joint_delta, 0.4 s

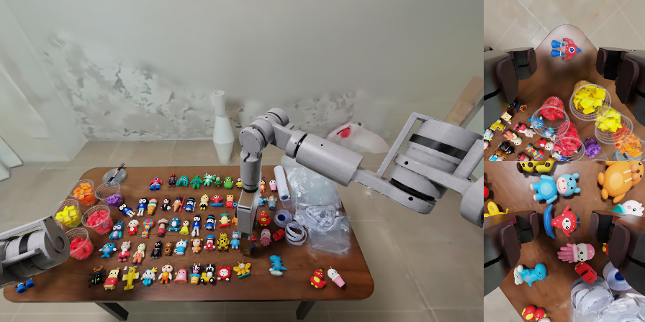R joints -19 104 21 -42 59 92 -25, 483 -20 25, 0 0 -100, 96 -27 0, 89. L joints -129 -80 69 -103 19 143 -98, 357 703 134, -7 7 -99, 72 69 0, 100. Torso joints 314. Base. Camera 60 1 801, 73 0 -68, 0 -100 -1

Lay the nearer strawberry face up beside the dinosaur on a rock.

R497500499502498497499498 B500500500
